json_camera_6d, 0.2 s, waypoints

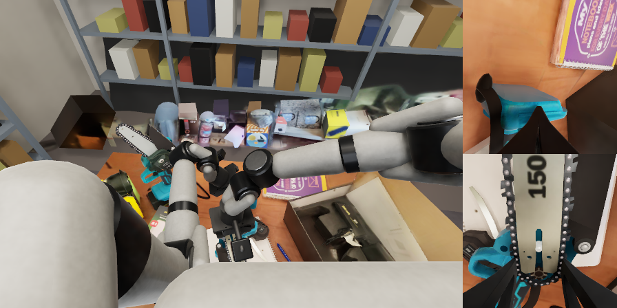R 0 215 614, -1 74 67, -97 16 -19, 40. L 25 114 748, 60 45 66, 79 -48 -39, 0. Base. Camera 702, 0 -70 -72
{"right": {"position": [0.000, 0.215, 0.614], "rotation": [0.245, 0.651, -0.718, -0.969, 0.158, -0.188], "gripper": 0.040}, "left": {"position": [0.025, 0.114, 0.748], "rotation": [-0.142, -0.755, 0.640, 0.785, -0.480, -0.392], "gripper": 0.000}, "base": [0.000, 0.000, 0.000]}

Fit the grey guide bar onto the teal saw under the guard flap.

{"right": {"position": [-0.001, 0.219, 0.617], "rotation": [0.248, 0.662, -0.707, -0.969, 0.157, -0.193], "gripper": 0.000}, "left": {"position": [0.024, 0.120, 0.749], "rotation": [-0.148, -0.745, 0.651, 0.794, -0.482, -0.371], "gripper": 0.000}, "base": [0.000, 0.000, 0.000]}
